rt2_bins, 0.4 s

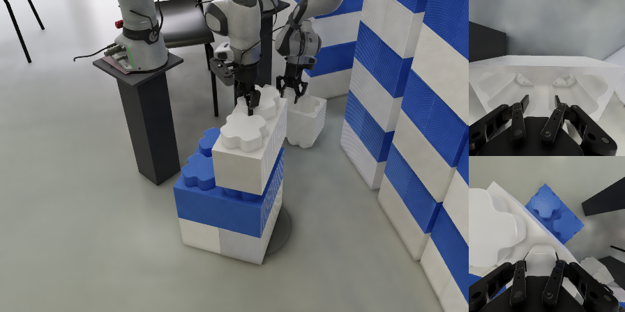R 424 -254 530, 0 -1 -100, -93 36 0, 55. L 214 246 202, 6 -26 -96, 96 26 -1, 63. Camera 1208 -1091 1353, -53 52 -67, 72 69 -4

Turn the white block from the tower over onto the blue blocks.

0 128 128 120 128 128 128 213 128 128 128 128 128 128 70
